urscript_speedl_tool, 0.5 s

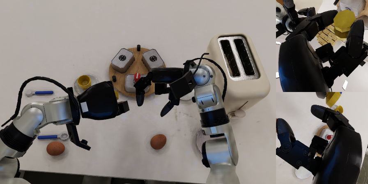R 34 519 218, -35 63 -69, -89 0 45, 53, tips 2 52 133, 0 115 129, -40 44 61. L -77 538 230, 6 90 42, -100 6 2, 30, tips -3 -68 131, -4 -105 134, -41 -42 56. Camera 677, 0 89 45, 100 0 0

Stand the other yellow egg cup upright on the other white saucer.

speedl(in_tool([0.000, -0.001, 0.002, 0.00, 0.00, 0.02]), a=5) # right
rq_move(85) # right
set_thumb([0.000, -0.002, 0.000]) # right
set_index([-0.001, 0.003, 0.000]) # right
set_middle([0.000, 0.000, 0.000]) # right
speedl(in_tool([0.055, -0.087, -0.017, 0.22, 0.05, 0.37]), a=5) # left
rq_move(255) # left
set_thumb([0.000, 0.000, 0.000]) # left
set_index([0.000, 0.000, 0.000]) # left
set_middle([0.000, 0.000, 0.000]) # left
